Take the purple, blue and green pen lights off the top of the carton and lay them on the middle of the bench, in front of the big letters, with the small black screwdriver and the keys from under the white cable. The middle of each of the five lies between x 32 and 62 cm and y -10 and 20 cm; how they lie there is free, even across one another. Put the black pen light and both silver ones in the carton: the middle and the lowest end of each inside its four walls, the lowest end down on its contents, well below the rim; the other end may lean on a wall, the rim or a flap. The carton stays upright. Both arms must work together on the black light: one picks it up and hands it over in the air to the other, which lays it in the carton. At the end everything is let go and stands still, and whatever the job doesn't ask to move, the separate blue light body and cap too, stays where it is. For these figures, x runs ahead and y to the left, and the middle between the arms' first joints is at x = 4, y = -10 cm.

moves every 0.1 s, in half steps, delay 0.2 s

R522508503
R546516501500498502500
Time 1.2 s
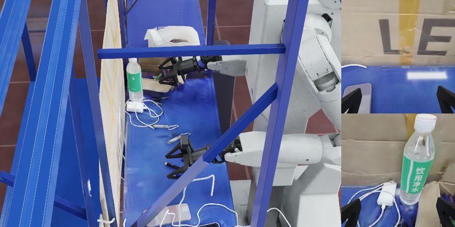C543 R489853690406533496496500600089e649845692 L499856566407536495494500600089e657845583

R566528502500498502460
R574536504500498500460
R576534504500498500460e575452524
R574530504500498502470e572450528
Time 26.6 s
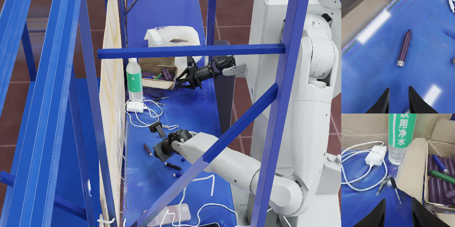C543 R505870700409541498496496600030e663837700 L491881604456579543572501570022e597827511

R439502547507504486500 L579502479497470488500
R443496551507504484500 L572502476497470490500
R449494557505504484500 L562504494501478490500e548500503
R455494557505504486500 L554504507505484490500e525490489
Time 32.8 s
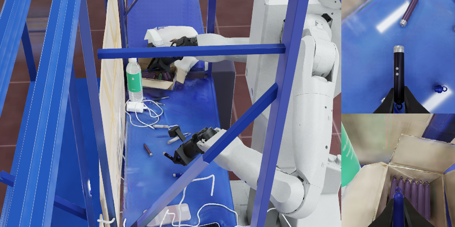C543 R477870719425566509502489599012e625849718 L506879595445579527560515578012e595808494

R530490434498498504490 L494462472489528523490
R530492428496494504490e529494492 L494464470491528523490
R528492432498494504490e526492504 L494466472491528523490
R526494435498492502490 L494468470489528523490
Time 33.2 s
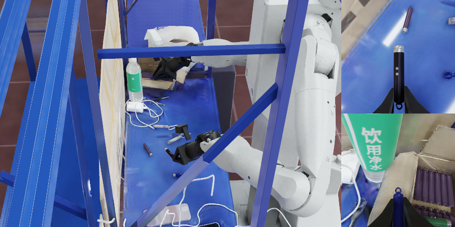C543 R484870705425565506499490599012e631849715 L505871591439572534572531563012e597797488

R522494437498492502490 L496470474489528523490
R520494433498492502490 L495472476489528523490
R518498431498490502490 L497478480489528523490
R516500429496488500490e499498512 L495480480491528521490
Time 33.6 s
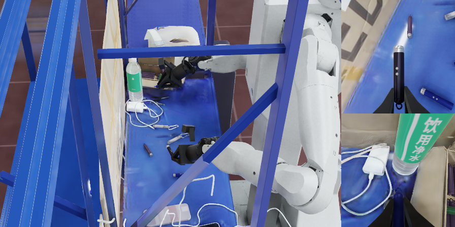C543 R488871692424565502494490599012e635848714 L504865586436564542576548544012e599788483

R512502431496486500490e491498520 L495484482491528521490
R508502432498484500490 L493486480489526523490
R504500436498486500490 L497490486489528523490
R502500434498486500490 L499492490491528521490
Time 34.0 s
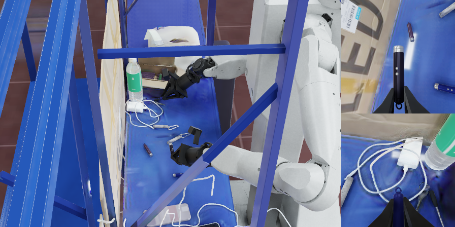C543 R493873678426567494486493599012e636847714 L504861584436557551575561527012e601782481

R504502434498486500490e475504513 L497494490491528521490
R506504430496484498490e473504516 L495496490489528521490
R504504436498484498490 L494500492489528521490
R502502438498486500490 L496500496491528523490
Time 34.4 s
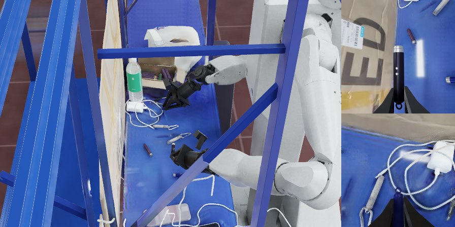C543 R495875661428568484474495596012e632848715 L503859582439549562566575505012e603779480

R502502434498486500490 L496504498491528523490
R506506428496484498490 L496504498491528521490
R504504430496486498490e462506506 L494504500491528521490
R502502434498486500490e459506508 L494502504491528523490
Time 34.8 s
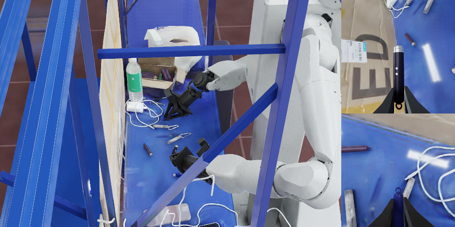C543 R497878648432569476464496593012e627849715 L503859581445545571552585486012e602779480

R500502434498484500490 L496502506491528523490
R500504436498486500490 L496502506491530521490
R502510438498490500490 L496504504493528522490
R501514446498492500490 L494502504493524520490
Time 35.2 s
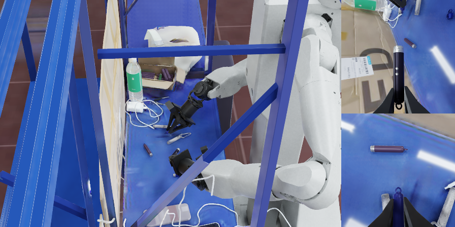C543 R499881634436570468454498589012e621851715 L503860580454542578532590471012e601780480

R502508460496494498490e474502500 L496502506495516512490
R498508472e474502506 L496500506498510508490e500514504
R491508481 L498500506500508506490e502514504
R493512486500498502490 L506506506500506504490
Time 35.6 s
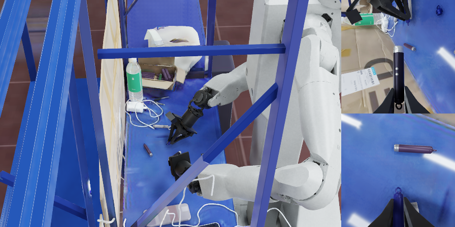C543 R501886624440571464449500586012e617852713 L502860580461541582517591462012e599781481

R499508484 L512514507
R497502486 L504506506
R499502488 L500502506
R499504488e481500509 L500502506
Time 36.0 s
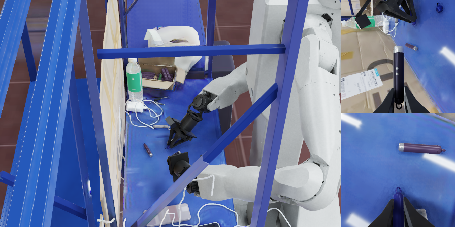C543 R500889622440572465448499586012e614852713 L502860580462541583513591461012e599782481

R499504486e479500509 L502502506
R497502486 L502500504
R494504500
R498504500500500498514
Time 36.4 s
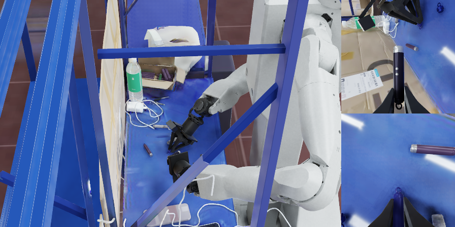C543 R501890618440571463448500585012e612852713 L502860581462540583513591461012e599783481

R500502502500500498513e490500505
R500502502502500498510e492500506
hold
hold
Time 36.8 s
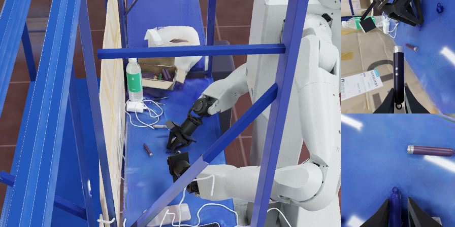C543 R500891618439571464448500586022e612852713 L502860581462540583513591462012e599783481

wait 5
R504482502498500502500
R508464504
R516438507496500506500
R520424509496500508500
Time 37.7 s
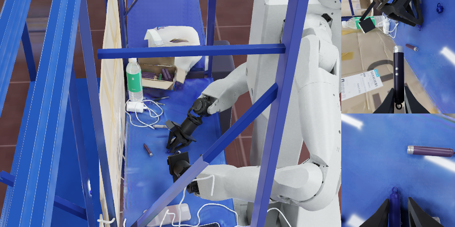C543 R500889618440571463448500585023e611852714 L502860581462540583513591462012e599783481

R521424511496500506500e508490533
R519426511496500506500e502490532
R511442513498500506500
R510456507
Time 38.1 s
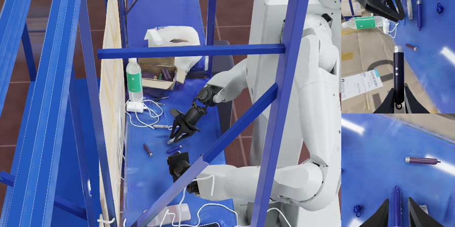C543 R504876620437568462448501586023e614851717 L502860581462540583513591462012e599783481

R506478502
R504492500e493496514
R500496500e491496514
R498494500
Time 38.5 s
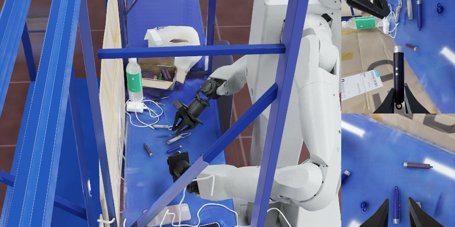C543 R505869621436567461448500585023e614850720 L502860581462540583513591462012e599783481

R498492500
R498494500
R500496498
hold
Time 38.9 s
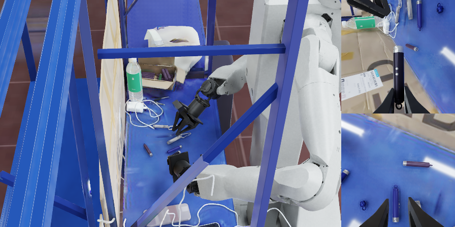C543 R506869622436567462448500586023e613850721 L502860581462540583513591462012e599783481

hold
R498498502500500502500e500500502
R490494505500500506500e502500502
R477486511500498508500e502500498
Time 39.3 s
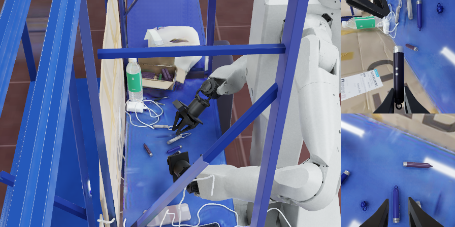C543 R505869622436566461448500586023e613850721 L502860581462540583513591462012e599783481

R467478516499498512500e504502496
R454472525499500516500e504502492
R456470526499496516500e509502490
R454470531503494518500e509502488
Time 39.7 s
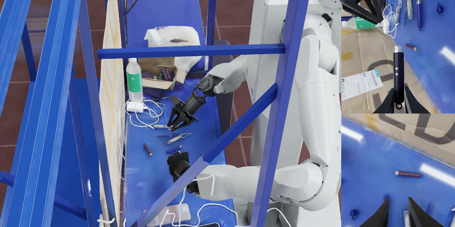C543 R500865624431561460447496585023e613850721 L502860581462540583513591462012e599783481

R450468539507494520500e509504486
R451470545509494519500e509504486
R455474553511494517500e511504487
R458480562517492517500e513502487
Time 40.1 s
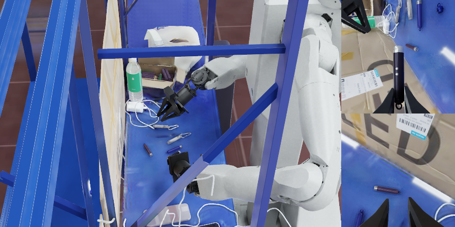C543 R490859631426553459444487582023e614850720 L502860581462540583513591462012e599783481

R464488570521490513500e515502487
R472498576525490509500e515502485
R477506585528494506500e515502485
R485518591530494500500e515502487
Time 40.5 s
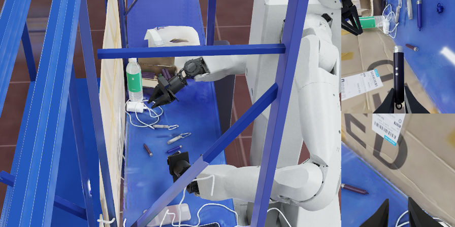C543 R480854646423549460441467574023e616851718 L502860581462540583513591462012e599783481

R494526600532494494500e515502487
R500530608535498490500e515502487
R510534611533500486500e515502487
R518536609531502482500e515500487
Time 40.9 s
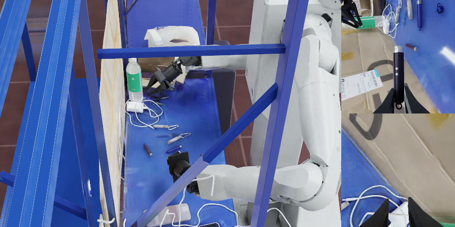C543 R477856667425558470437451560023e618851716 L502860581462540583513591462012e599783481

R526538612531506478500e515500489
R532536608527508478500e513500491
R536532600523508477500e515500491
R541530593521508477500e515500491
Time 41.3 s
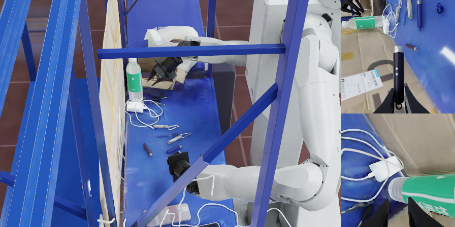C543 R480863691433573487432446549023e620851714 L502860581462540583513591462012e599783481

R538524578517508481500e512500493
R532520562513508485500e510500493
R528516544509506486500e508500494
R517512523504502492500e504500494
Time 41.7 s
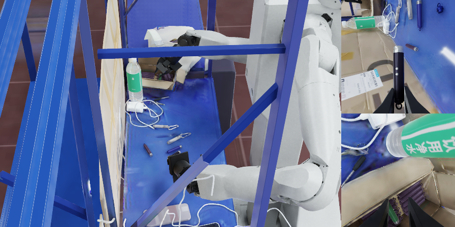C543 R487867710444583503427449545023e622851713 L502860581462540583513591462012e599783481

R508506508e502500496
R504506500
R502504500
hold
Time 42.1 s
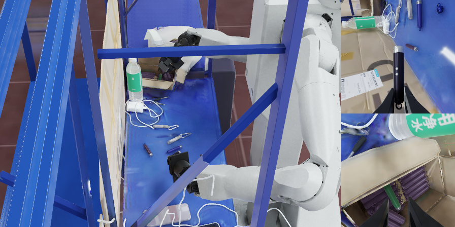C543 R490869714448585506425451545023e623851712 L502860581462540583513591462012e599783481

R502504500
R502504500
hold
R502512504
R500520508
R502522508
R502518506
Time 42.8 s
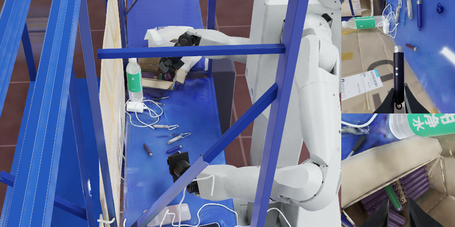C543 R490869715448585506425451545023e623851712 L502860581462540583513591462012e599783481

R500514504
R500514506
R502514504
R502514504
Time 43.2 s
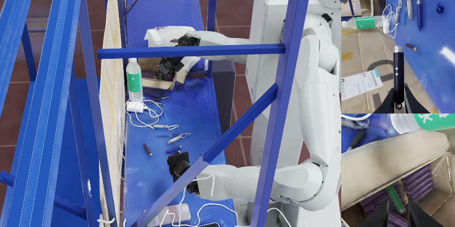C543 R490873716448585507425451545023e624851712 L502860581462540583513591462012e599783481

R502508502
hold
hold
hold
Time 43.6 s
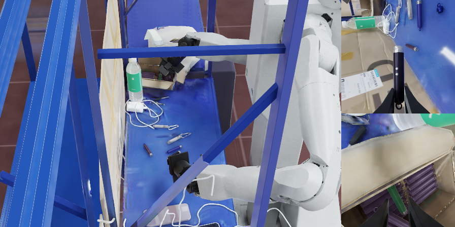C543 R490875717449586507425451545023e624851711 L502860581462540583513591462012e599783481

hold
R500502502504496498500
R500506504508490494500
R498510508515482491500
R497510512519478489500
R495508516521476489500
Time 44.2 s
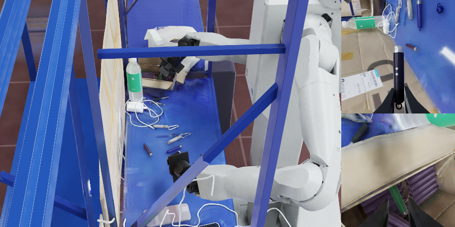C543 R491877717450587507422452540023e624851714 L502860581462540583513591462012e599783481

R493506516521476491500
R493508516521476491500
R495512516521476489500
R493514516517480491500
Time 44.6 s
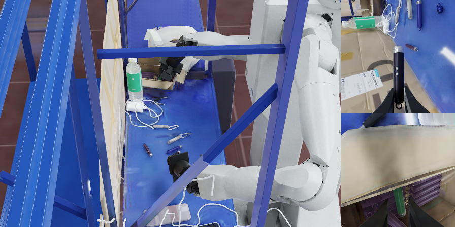C543 R491879719456589510413454520023e621848723 L502860581462540583513591462012e599783481

R489514515512486495500
R489512511510490497500
R492512506506494496500
R492510506
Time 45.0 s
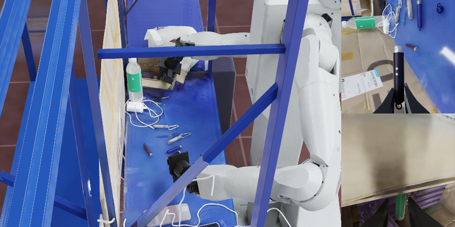C543 R490883721459590514409458504023e619846730 L502860581462540583513591462012e599783481

R490512507
R492514506
R494514504
R496512504
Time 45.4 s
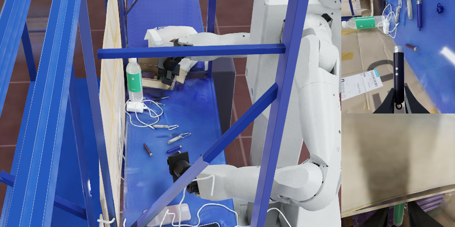C543 R489884721460590515409459502023e617846731 L502860581462540583513591462012e599783481

R498512504
R500512504
R500512504
R498512504500500500477
R498512504500500500477
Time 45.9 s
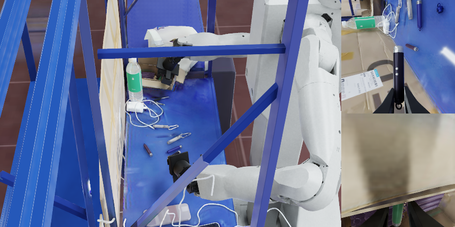C543 R488884721460590515409459502023e616846731 L502860581462540583513591462012e599783481

R500508502502500498490
R504506502500500498490
R502504498500500500490
R502504500
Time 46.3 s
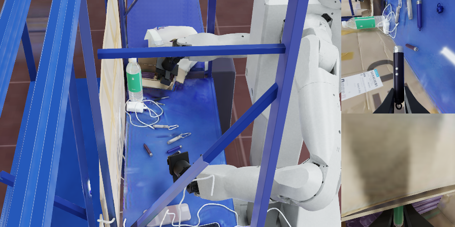C543 R487885722459590515409458502011e616846731 L502860581462540583513591462012e599783481

R504504500
R504504500
R504504498
R502504500
R502504500
R502504498
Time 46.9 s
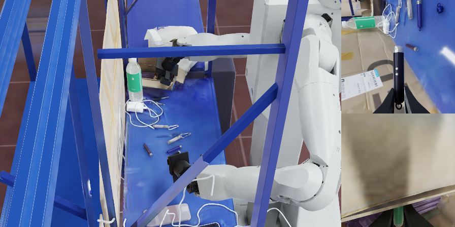C543 R487885722459590515409458502011e617846731 L502860581462540583513591462012e599783481

R502504498
R502494502502504504490
R502482506505508512490
R510452503509506521490
R519424491509500525490
R518418469506492526490
R515426457506488526490
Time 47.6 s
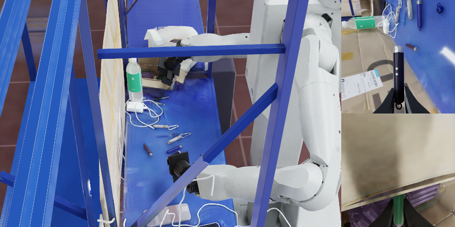C543 R489881722452585521413451502011e621845731 L502860581462540583513591462012e599783481

R507454442504488526490
R500478430503490524490
R498490426501492522490
R494488428501492522490
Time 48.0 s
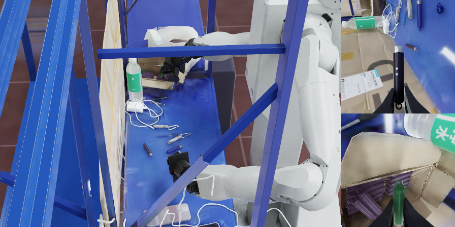C543 R491869716437575521423437494011e629844731 L502860581462540583513591462012e599783481

R492486429501492518490
R492488429501492514490
R492490429499492510490
R490490431498492506490
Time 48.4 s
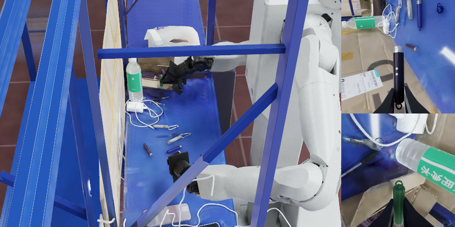C543 R491870699426565516433427487011e633845725 L502860581462540583513591462012e599783481

R486490433496492500490
R484492433496492496490
R484492433496492492490
R486494431497492490490
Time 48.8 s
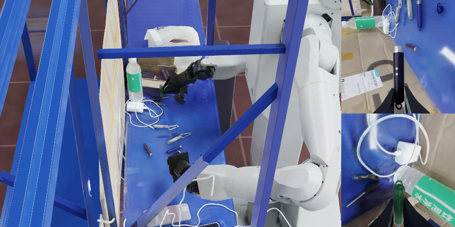C543 R491872684426566511433427484011e631847720 L502860581462540583513591462012e599783481

R484494431495492490490
R484494429495492488490
R484496429495492488490
R482494429495492490490
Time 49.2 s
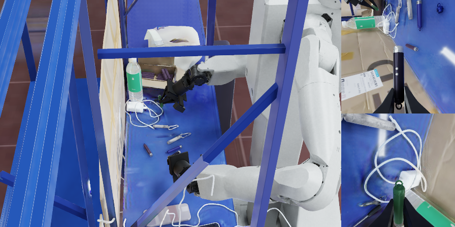C543 R491875670433574505427435481011e624850714 L502860581462540583513591462012e599783481

R484494431495492488490
R486496429495492486490
R484494427495492488490
R484494427493492488490
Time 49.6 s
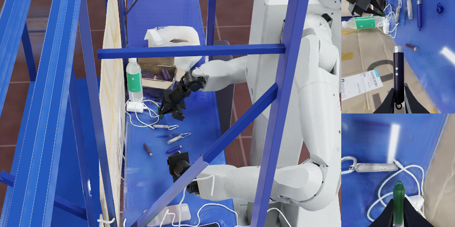C543 R490877658441581500421443479011e617853708 L502860581462540583513591462012e599783481

R484496427493492488490
R484496427495492488490
R484496425495492488490
R484496425495492488490
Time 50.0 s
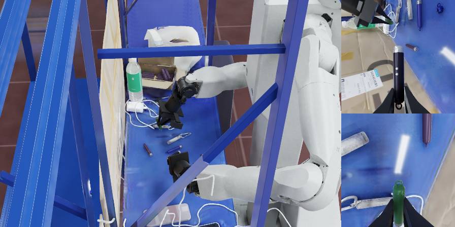C543 R490880644452587495416452475011e608855699 L502860581462540583513591462012e599783481

R486502431495494488490
R485508441497494488490
R488502461498496492490
R488504473498500496490
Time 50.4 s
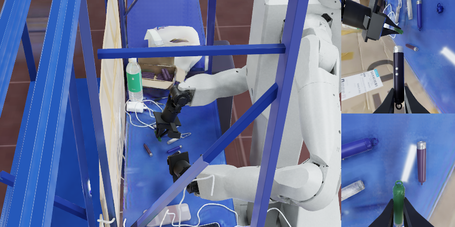C543 R489884629464593490412462471011e600855689 L502860581462540583513591462012e599783481

R489506475498500496490
R491508475500500494490
R491502479e474498498
R489498483500500500490e474498504
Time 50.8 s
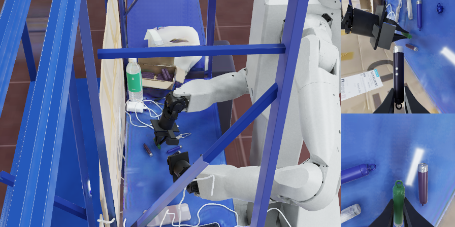C543 R489888623470595490410468470011e596855685 L502860581462540583513591462012e599783481

R488498491500500498490
R488502497
R488502497500502500490
R492504494500500498490
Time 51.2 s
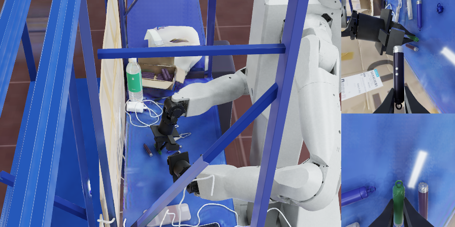C543 R489890619473596490410471469011e593854684 L502860581462540583513591462012e599783481

R494504494e482498507
R496502498500502498514e483498509
R496498500500500500510
R496498506500500500507
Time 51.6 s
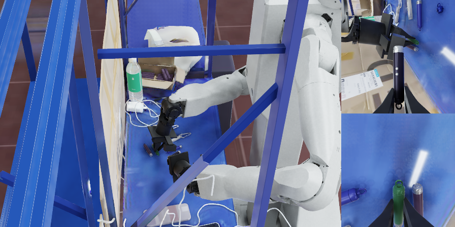C543 R487890618473596490409472469012e591854683 L502860581462540583513591462012e599783481

R492492504
R494492504
R496494502
R496496502
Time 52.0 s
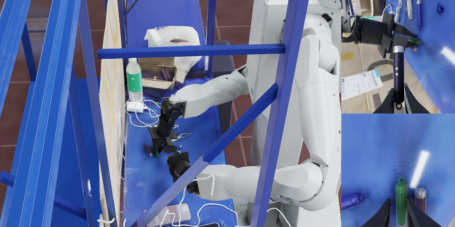C543 R488891618474596490409473469020e590854684 L502860581462540583513591462012e599783481

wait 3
R495476512
R493454524
R492440538492506498500 L499504518
R493440548482510495500 L496506538502496502490
R500462536486508497500 L498502538
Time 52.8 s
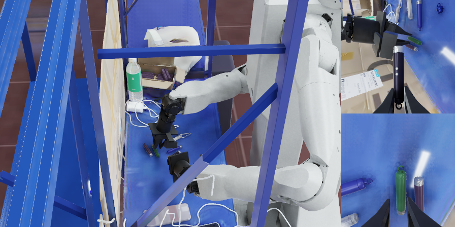C543 R488886621476596489408473470020e590854686 L502860581463540583513591462012e599783481

R512482531482510493500 L501504550504498502490
R526490528473512486500e527504524 L497508558502494504490
R526488538469516484516e534504528 L494510568502492504490
R520486541471518486516 L501508578504494504490
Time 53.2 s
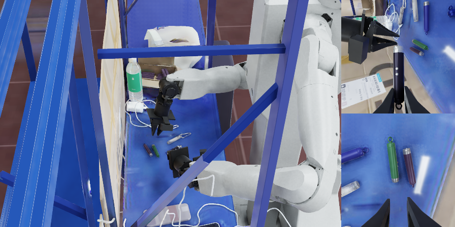C543 R487877628478595478406474480020e591854689 L501861588459539583512592463012e597787483

R520488541471518486509 L500508574504494504490
R526490532469516486500 L498506570504494504490
R526490528469516486500e537502520 L496508570504494504490
R525488525469516486500e533500524 L496508572504494502490e490556533
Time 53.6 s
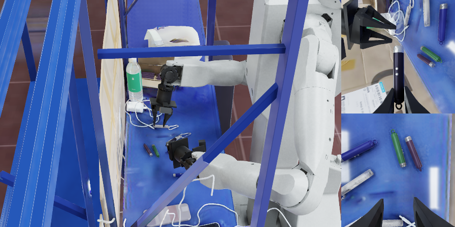C543 R490874638483590460402481498035e598855693 L500862602454536581511593465012e593796487

R522488533471516486500 L498508572504494502490e490558537
R517490545471518486500 L502508574506494504490
R522490535469518486500e537498512 L502510572504494504490
R525488523467516486500e537498518 L496508570504494504490
